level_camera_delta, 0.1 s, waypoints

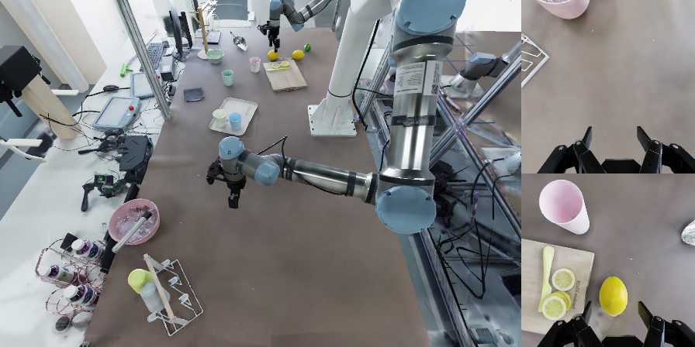R 96 953 1810, 0 100 0, -39 0 92, 88. L -89 867 491, 0 100 0, 20 0 98, 87. Camera 1028, 0 82 58, 100 0 0

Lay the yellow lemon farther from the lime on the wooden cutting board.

R500520500500498500500 L500500499500500500501
